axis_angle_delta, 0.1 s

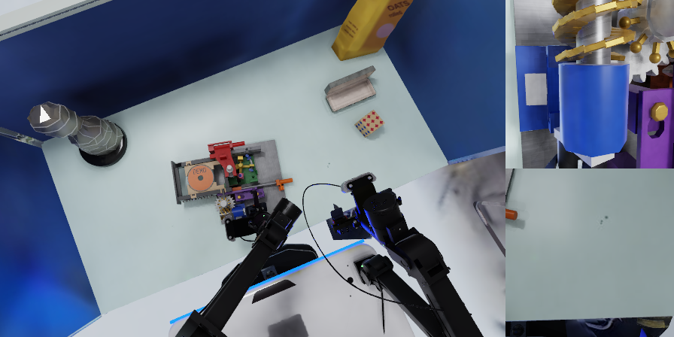R 221 -282 196, 47 -1 -88, -2 -100 0, 86. L 292 -35 46, 39 18 -90, 91 -20 36, 12. Camera 284 -35 968, 14 -6 -99, -37 -93 0

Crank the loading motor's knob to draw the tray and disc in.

right position: 0.0 0.0 0.0; gripper: 8.7
left position: 0.5 -0.2 -0.5; rotation: -0.61 0.79 -0.02 1.0; gripper: 0.0
